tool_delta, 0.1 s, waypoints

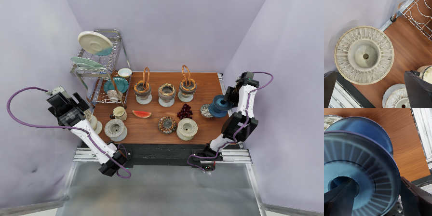R 450 754 471, 14 95 27, 90 0 -44, 54. L -470 640 356, -57 58 58, 72 0 70, 86. Camera 961, 1 86 50, 100 -1 0

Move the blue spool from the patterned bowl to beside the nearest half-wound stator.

R537481500500507502459 L499500500500501499500
